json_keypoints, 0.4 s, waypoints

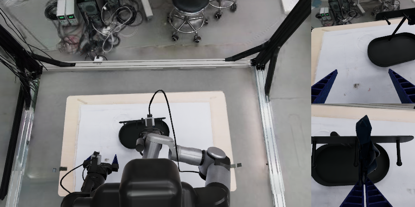R 349 -20 179, 48 3 -88, 8 -100 1, 5. L 239 219 208, 80 -12 -59, -14 -99 1, 103. Camera 75 -47 1469, 32 0 -95, -3 -100 -1
{"right": {"points": [290.8, -23.9, 284.0, 347.5, -7.5, 178.7, 349.6, -32.7, 179.0]}, "left": {"points": [142.9, 233.6, 279.1, 230.2, 158.3, 209.0, 247.5, 280.5, 207.9]}}

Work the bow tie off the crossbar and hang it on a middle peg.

{"right": {"points": [289.5, -133.7, 283.5, 345.4, -117.2, 178.2, 348.0, -137.0, 178.4]}}
